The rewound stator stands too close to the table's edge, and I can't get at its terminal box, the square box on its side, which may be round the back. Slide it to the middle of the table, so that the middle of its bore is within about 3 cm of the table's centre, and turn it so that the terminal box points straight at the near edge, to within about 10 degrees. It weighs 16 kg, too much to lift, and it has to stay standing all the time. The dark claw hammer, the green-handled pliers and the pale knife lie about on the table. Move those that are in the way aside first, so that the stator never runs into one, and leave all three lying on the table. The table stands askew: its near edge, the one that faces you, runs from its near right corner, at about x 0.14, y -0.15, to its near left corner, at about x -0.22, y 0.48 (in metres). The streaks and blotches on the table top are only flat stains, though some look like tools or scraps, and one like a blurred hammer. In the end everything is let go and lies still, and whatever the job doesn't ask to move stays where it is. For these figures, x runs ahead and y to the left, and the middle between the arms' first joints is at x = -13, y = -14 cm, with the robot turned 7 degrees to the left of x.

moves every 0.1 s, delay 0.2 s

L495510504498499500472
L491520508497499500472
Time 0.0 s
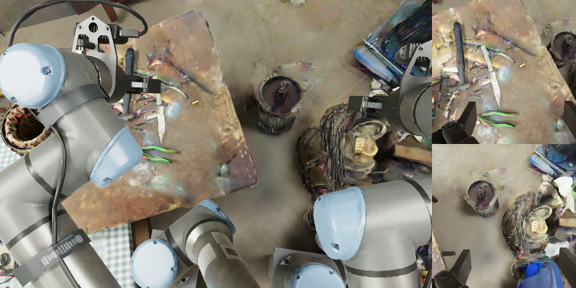C572 R568648307508589545599499484087 L443648326507589545599499486087

L482540517494498500474
L476552522492497501491
L471563527490496501500
L471564527490496501500
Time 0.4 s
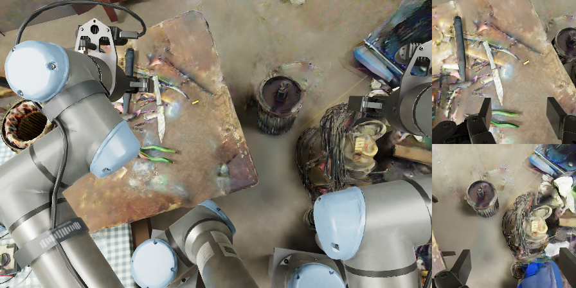C572 R568648307508589545599499484087 L439657330506591541599499488059

L471565527490496500500
L471564527490496500500
L470564527490496500500
L471565527491497501500
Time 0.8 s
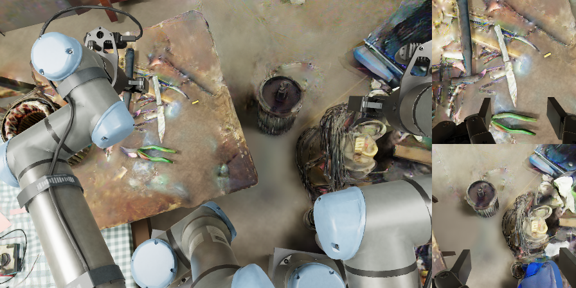C572 R568648307508589545599499484087 L427683341503596528600499494059

L471565527491497501500
L471565527490497501500
L470564527490496500500
L470564527490496500500
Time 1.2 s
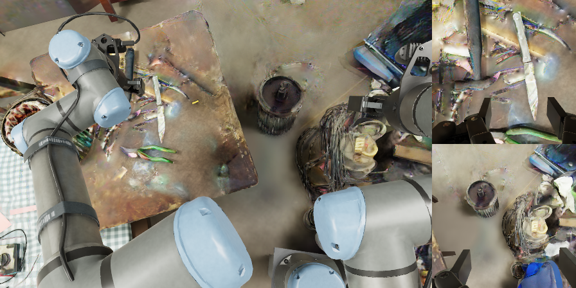C572 R568648307508589545599499484087 L416707351501599516600499498059

L472561526491496501500
L472560526491496501500
L479545520493497501500
L485532514495498500500
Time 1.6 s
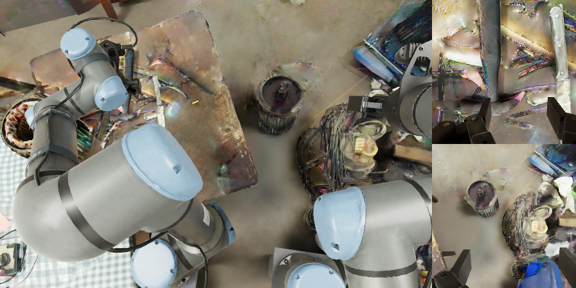C572 R568648307508589545599499484087 L406729360500600504600500503059

L493514506
L497506503
hold
hold
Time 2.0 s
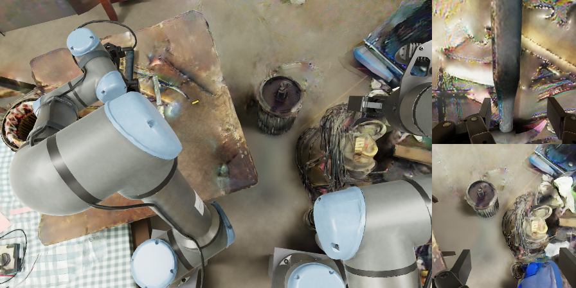C572 R568648307508589545599499484087 L402737363500600500600500504059

L493507498500501500500
L487514496500503500500
L489522496
L496524497
L500516499500500500460
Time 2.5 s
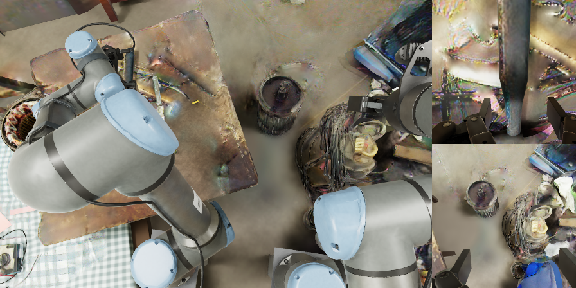C572 R568648307508589545599499484087 L399741363500600500600500502059

L500507499500500500460
L500501500500500500460
L500501500500500500460
L500501500500500500470
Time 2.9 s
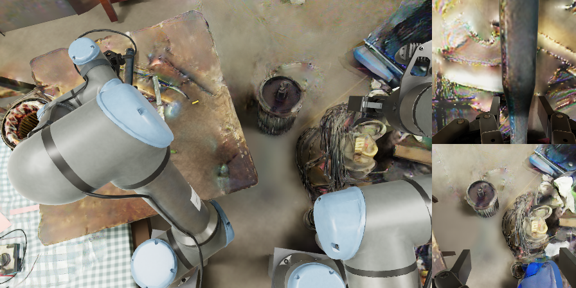C572 R568648307508589545599499484087 L399745362500600500600500502036

L500501500500500500470
L500501500500500500470
hold
hold
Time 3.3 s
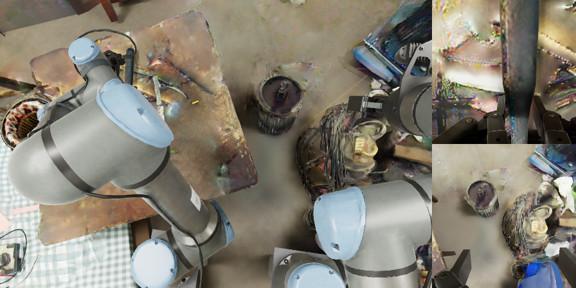C572 R568648307508589545599499484087 L399745362500600500600500502030

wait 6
L500490500
L500480500
L511462504
L521453509500498500490
L542464518500496500490
L554482523500494500490
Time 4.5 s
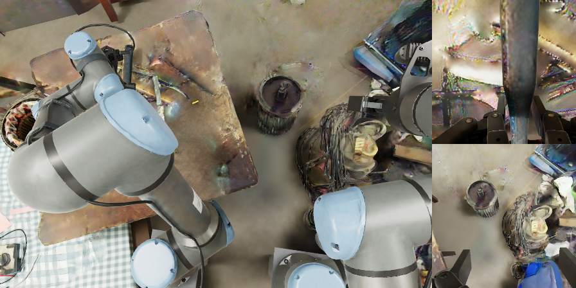C572 R568648307508589545599499484087 L402735363500600500600500502030

L565496526501494500490
L565498526500494500490
L566499526500494500490
L566499527500494500490
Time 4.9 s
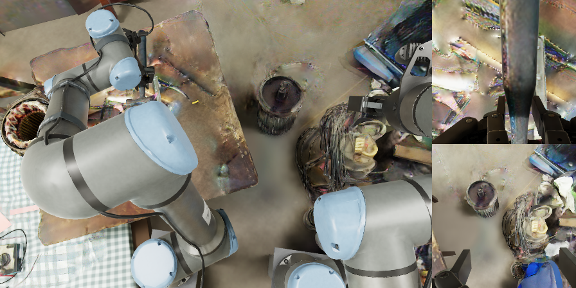C572 R568648307508589545599499484087 L423730372500600500600500510030

L565499526500494500490
L565499526500494500490
L558508523500495500490
L551517520500495500490
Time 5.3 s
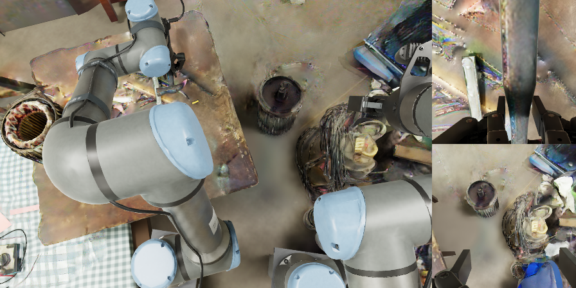C572 R568648307508589545599499484087 L447730382500600500598500517030

L531529513
L517533508
L503531502
L502526500
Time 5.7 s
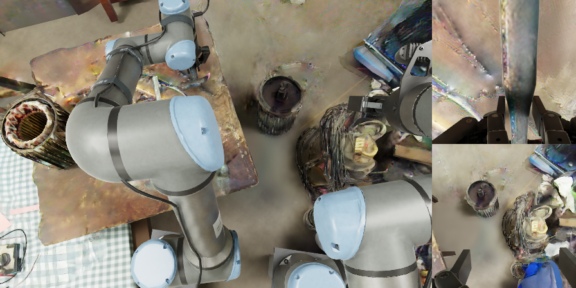C572 R568648307508589545599499484087 L460738387500600500598500522030

L500514500500500500523
L500507500500500500523
L500500500500500500523
L500500500500500500515
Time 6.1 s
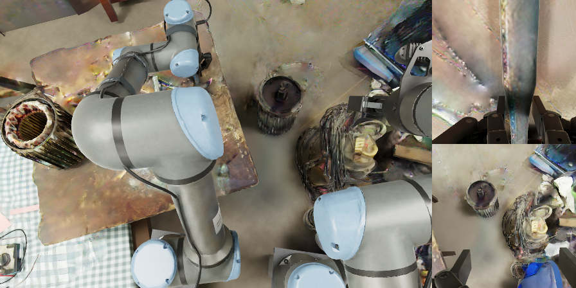C572 R568648307508589545599499484087 L461744387500600500598500522037

hold
hold
hold
hold
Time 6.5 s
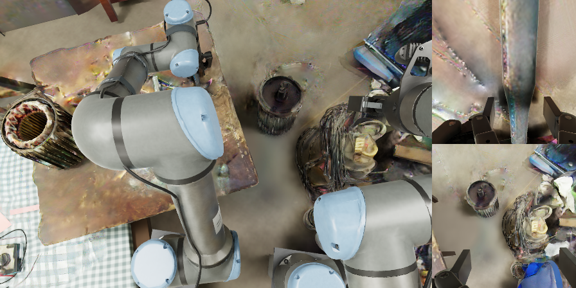C572 R568648307508589545599499484087 L461744387500600500598500522052

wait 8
L500488500
L500476500
L487459493
L474453486501501500500
L452471473501502500500
L442495467501503500500
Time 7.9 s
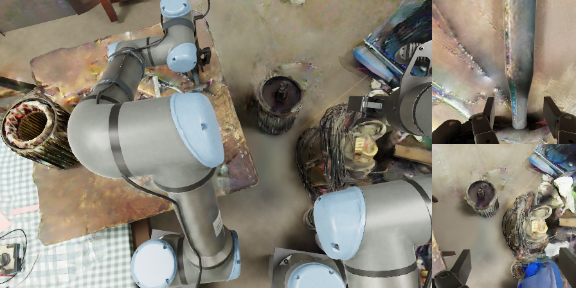C572 R568648307508589545599499484087 L457733385500600499598500521052

L435511463500503500500
L437510465
L452508473500502500500
L466505480
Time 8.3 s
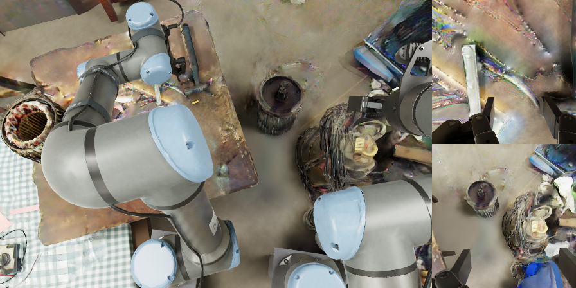C572 R568648307508589545599499484087 L435733372501600499598500518052

L485502491
L493500496
hold
hold
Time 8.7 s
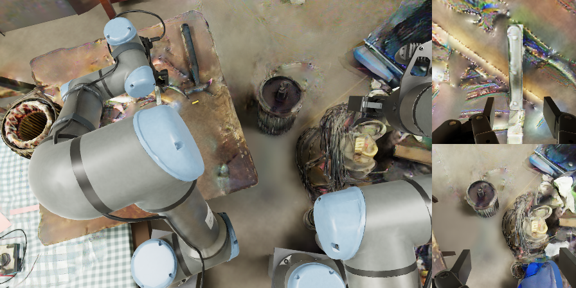C572 R568648307508589545599499484087 L427735367501600500599500517052

hold
L500506500
L500513500
L500522500
L500526500
L500524499
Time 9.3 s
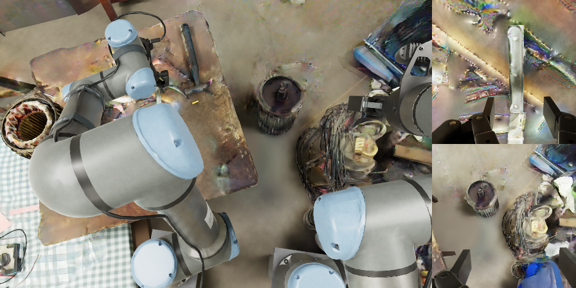C572 R568648307508589545599499484087 L427738367500600500599500517052

L500520499500499500500
L500511499500499500460
L500505500500499500460
L500501499500500500460
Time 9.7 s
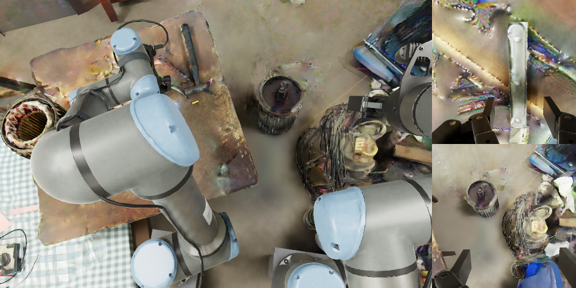C572 R568648307508589545599499484087 L427745367500600500598500518051

L500501499500500500465
L500501499500500500481
L500501499499500500482
L500501499499500500482
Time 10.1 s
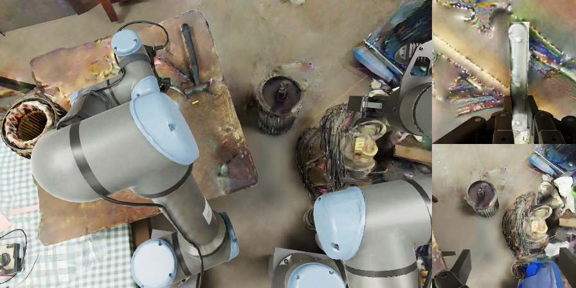C572 R568648307508589545599499484087 L427745367500600501598500518017

hold
hold
hold
hold
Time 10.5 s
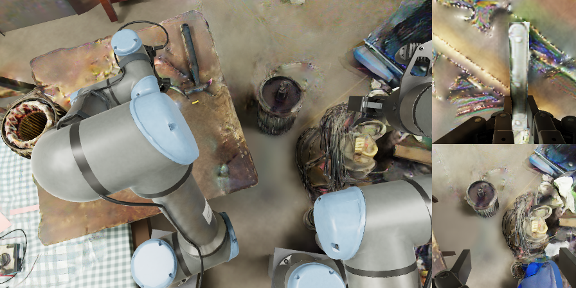C572 R568648307508589545599499484087 L427745367500600500598500518017

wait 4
L500490501
L501478501
L514467517500498500490
L526465531
L532490538501497500490
L527516531500497500490
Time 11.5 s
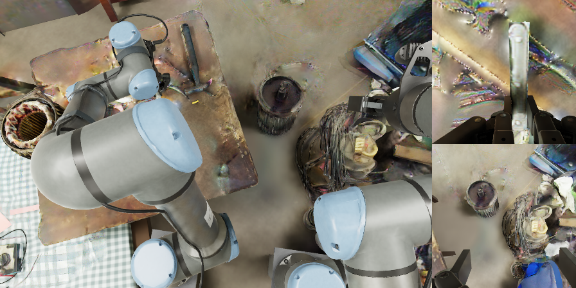C572 R568648307508589545599499484087 L431736372500600500598500519017

L516531518
L507526509
L500515501500500500524
L500507500500500500524
